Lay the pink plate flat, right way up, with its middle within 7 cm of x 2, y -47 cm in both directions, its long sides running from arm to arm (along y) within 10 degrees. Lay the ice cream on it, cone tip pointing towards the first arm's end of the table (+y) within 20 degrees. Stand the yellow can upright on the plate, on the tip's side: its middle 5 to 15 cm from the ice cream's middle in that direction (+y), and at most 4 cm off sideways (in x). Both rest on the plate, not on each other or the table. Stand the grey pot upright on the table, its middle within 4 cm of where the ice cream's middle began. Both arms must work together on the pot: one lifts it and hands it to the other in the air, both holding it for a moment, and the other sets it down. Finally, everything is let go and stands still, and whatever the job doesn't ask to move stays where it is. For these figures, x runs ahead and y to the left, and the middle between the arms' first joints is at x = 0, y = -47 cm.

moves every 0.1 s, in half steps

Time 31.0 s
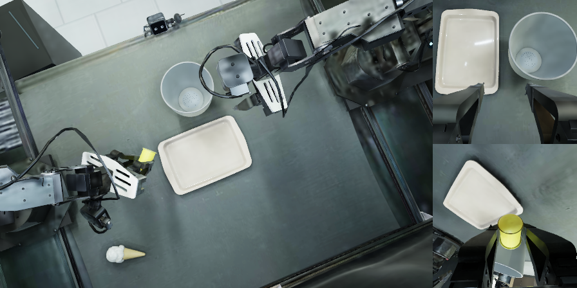C584 R458663259547586520414539534027 L505645292447583482539506408048

R555492513468450459490
R555494513465450460490
R555494513464450461490
R552496513461450462490
R552496513461452462490
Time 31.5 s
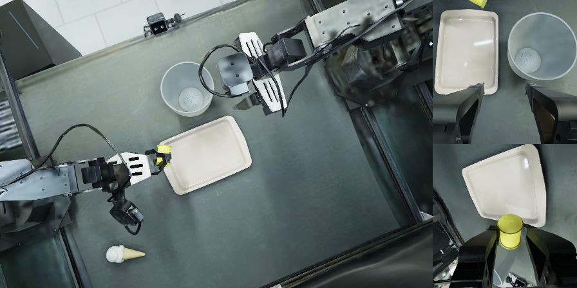C584 R469663261562576519425565488027 L504645292446583482539506408048

R554494515460452460490
R555492516460450460490
R557490517458450459490
R559486518458452459490
R561482515457454457490
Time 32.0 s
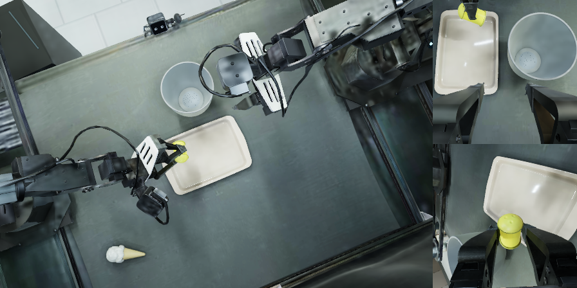C584 R479665264573564522457569442027 L504645292446583482539506408048

R562480513457456457490
R563480512457460457490
R565478510459462455490
R565480510456466455490
R563480509454468454490
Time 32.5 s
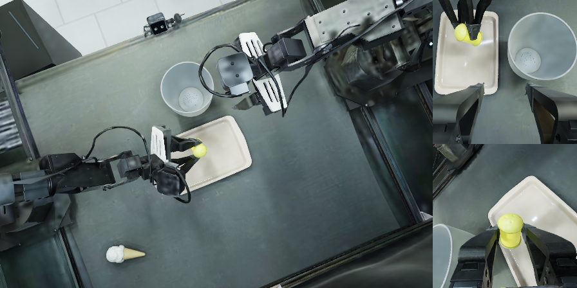C584 R490666267582550528500549413027 L504645292446583482539506408048

R560484509453472453490
R560490509453474453490
R559494508454478454490
R554498507456480455490
R542508506467488464490
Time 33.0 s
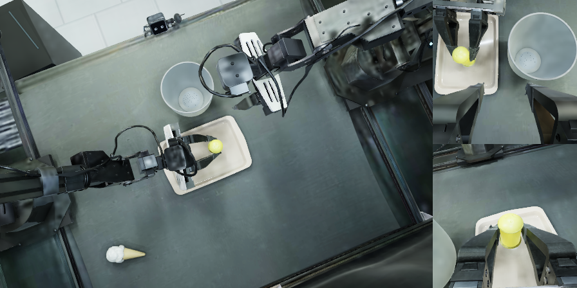C584 R499670269589535530528510405027 L504645292446583482539506408048

R534516505477492473490
R523518502490496483490
R518514503498500489490
R514504501499500492490
R513494499500500493490
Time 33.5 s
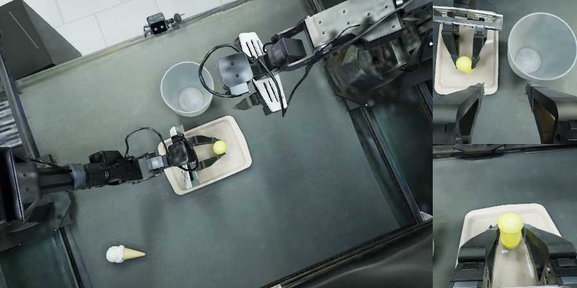C584 R502677269590532529531501405027 L504645292446583482539506408048

R513486502500500493490
R512486501500500493490
R509486501500500493531
R508486499501502496531
R508484499501502496525
